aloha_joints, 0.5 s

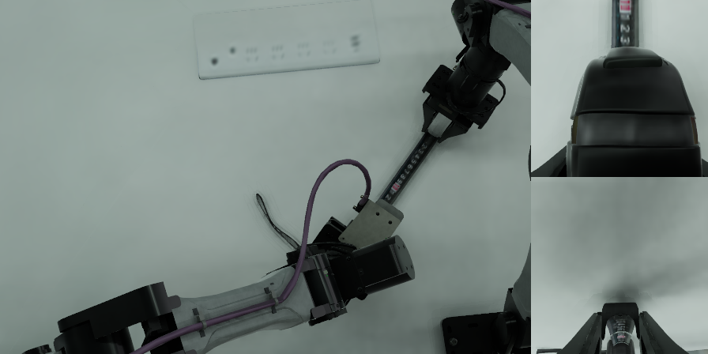R joints 2 127 88 -73 -18 41, 318 -269 26, -37 30 -88, -67 -74 3, 23. L joints -77 120 78 -23 -17 -32, 155 -120 40, 37 -33 -87, -66 -75 1, 48. Camera 48 24 1053, 21 -2 -98, -10 -100 0
[-1.342, 2.090, 1.365, -0.406, -0.292, -0.554, 0.53, 0.030, 2.217, 1.535, -1.270, -0.313, 0.707, 0.26]

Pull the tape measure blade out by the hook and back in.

[-1.343, 2.090, 1.364, -0.417, -0.285, -0.540, 0.05, -0.059, 2.352, 1.778, -1.397, -0.296, 0.631, 0.19]
